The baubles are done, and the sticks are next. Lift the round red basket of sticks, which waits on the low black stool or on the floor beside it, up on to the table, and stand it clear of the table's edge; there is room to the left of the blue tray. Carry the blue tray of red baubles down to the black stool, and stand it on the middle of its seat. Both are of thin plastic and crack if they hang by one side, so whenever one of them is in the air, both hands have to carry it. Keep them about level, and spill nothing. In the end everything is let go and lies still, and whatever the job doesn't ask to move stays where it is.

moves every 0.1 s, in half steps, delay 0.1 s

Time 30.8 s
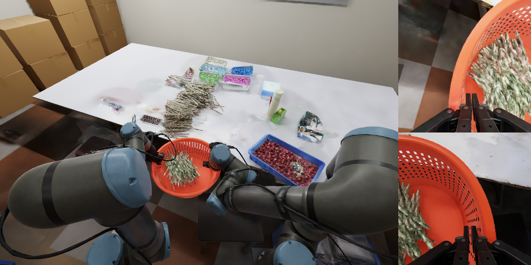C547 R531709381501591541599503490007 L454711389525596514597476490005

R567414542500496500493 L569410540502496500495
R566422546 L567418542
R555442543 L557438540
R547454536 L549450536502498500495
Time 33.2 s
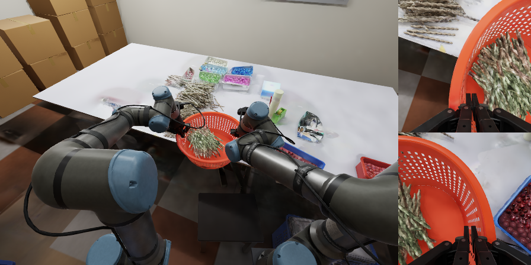C547 R562684410499591541600504493007 L485685414524596515597477494005

R518496525 L521490528
R518496525 L521490528
R518496527 L521490528
R516496523 L518490525
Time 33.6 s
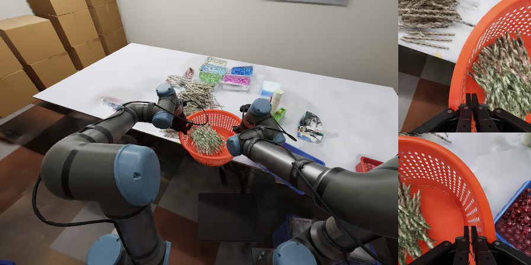C547 R565683414499591541600504494007 L488685419524596515597477494005

R516498523500498500494 L518492525
R516500523 L518494525
R518500527 L521496530
R518500527 L521496530502498500495
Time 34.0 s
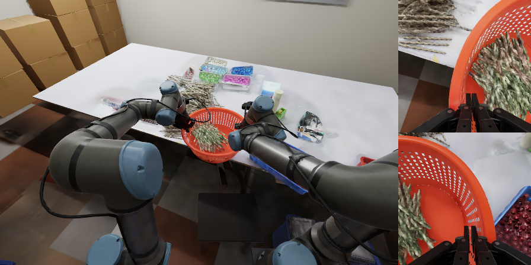C547 R568683419499591541600504494007 L491684423524596515597477494005

R517500527 L521494530
R517500527 L519494528
R517500527 L519494530
R517500527 L519494528
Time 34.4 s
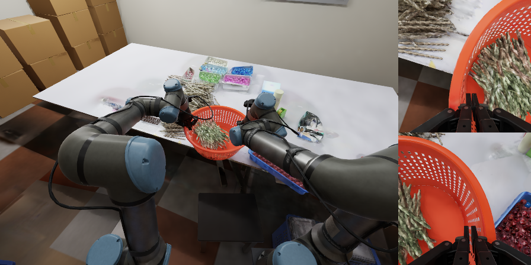C547 R572683424499591541600504494007 L495685427524596516597477495005

R517502527 L519496528
R517504527500498500494 L519496528
R517504527 L519498530
R517504529 L517498531
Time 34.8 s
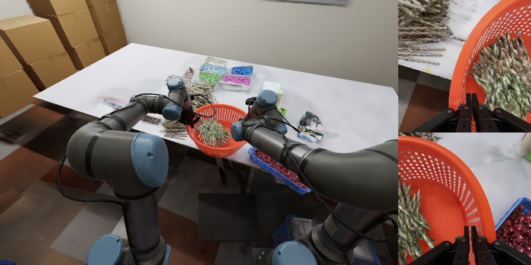C547 R575683429499591541600504495007 L498685432524596516597477495005

R515504529 L517498531
R515504527 L517498529
R517504527 L519498530
R514504524 L516498525
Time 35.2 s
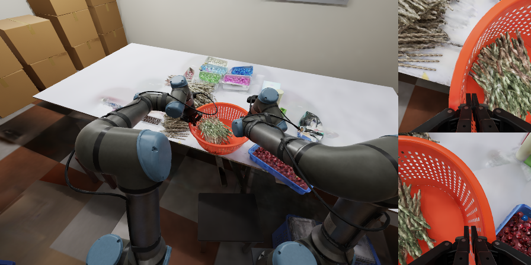C547 R578684434499591541600504495007 L501686437524596516597476495005

R514504524 L517498527502498500495
R512506526 L515500527
R515506529 L517500531
R513508530 L515500531
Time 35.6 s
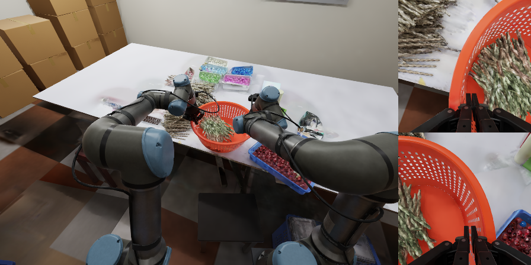C547 R580685438499591541600504495007 L503687442524596516597476496005

R515506527 L517500531
R515508527500498498494 L517502531
R515508527 L517500531
R513508528 L515500529
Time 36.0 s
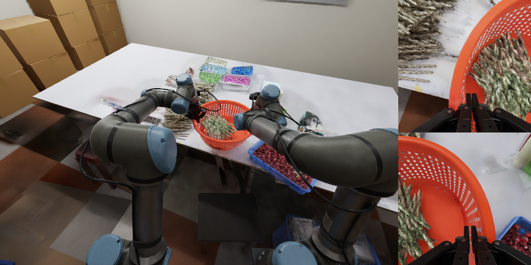C547 R583686444499591541600503496007 L506688447524596516597476496005

R513508528 L515500529
R513510528 L515502529
R513510528 L515502531
R513510528 L515504531
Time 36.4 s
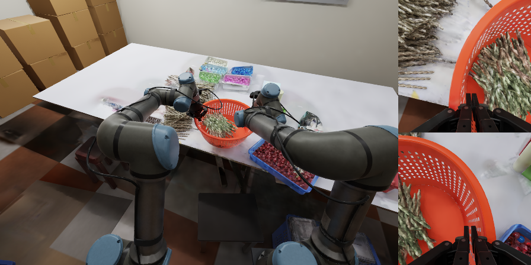C547 R585688449499591541600503496007 L508689452524596516597476496005

R513510528 L514504532
R511510530 L514504532
R511510530 L514502532
R513510528 L514502532
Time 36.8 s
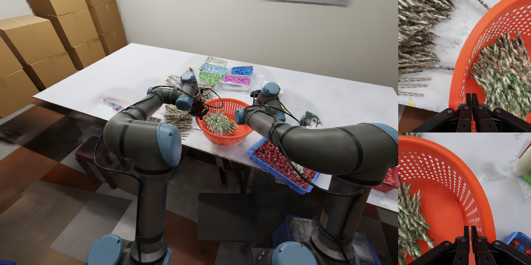C547 R587689454499591541600503496007 L510691457524596516597476496005

R510512526 L513504530
R508512527 L511506530
R507514529 L510506533
R509514531 L510506533
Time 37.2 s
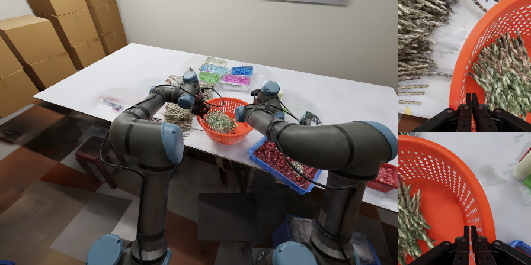C547 R589691459499591541600503496007 L512693462524596516597476496005

R509514529 L510506533
R507512529 L509506531500498500496
R509512529 L510506533
R505510521 L507502523
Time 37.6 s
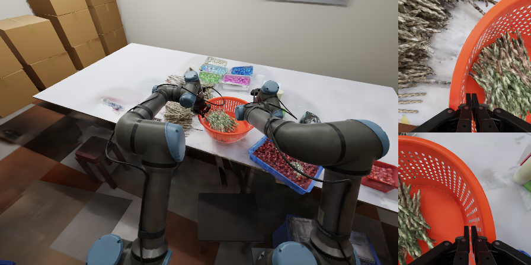C547 R590694465499591541600503496007 L513695467524596516597477497005

R502512518 L505504521
R498514517 L501508520
R499516523 L500510527
R497514521 L499508523
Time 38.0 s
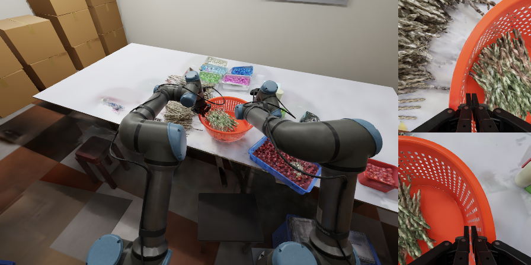C547 R591696468499591541600503496007 L514698471524596516597477497005

R498514519 L499506521
R498512517 L498504519
R497512515 L500504518
R499510515 L500502518
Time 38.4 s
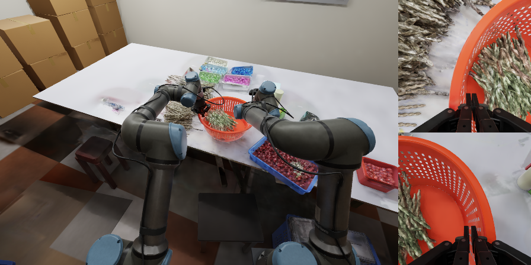C547 R590698471499591541600503496007 L513700474524596516597477497005

R500508510 L501500514
R497508507 L500500510
R497510503 L497502507
R497510503 L497504507
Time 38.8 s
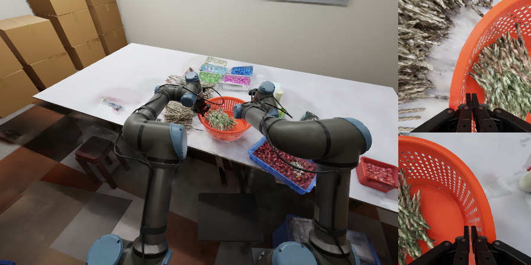C547 R590700473499591541600503496007 L513701475524596516597477497005

R497510503 L497504507
R497510503 L497504507
R495510503 L497504507
R497508503 L497502507
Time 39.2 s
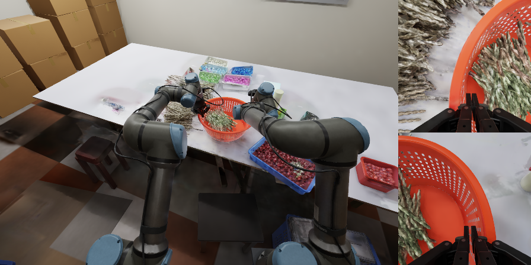C547 R590701473499591541600503496007 L513703476524596516597477497005

R497508503 L497500507
R497506503 L497500505
R497506503 L497500505
R497506503 L499500506
